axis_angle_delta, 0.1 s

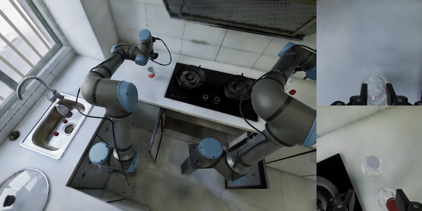R 398 -914 322, 26 -26 -93, -71 -71 0, 60. L 694 17 219, 36 -6 -93, -15 -99 0, 29. Camera -192 -27 1075, 49 0 -87, -4 -100 -2

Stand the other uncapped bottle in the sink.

right position: 0.0 0.0 0.0; gripper: 6.0
left position: 0.0 0.0 2.5; rotation: -0.35 -0.94 0.06 0.3; gripper: 0.0
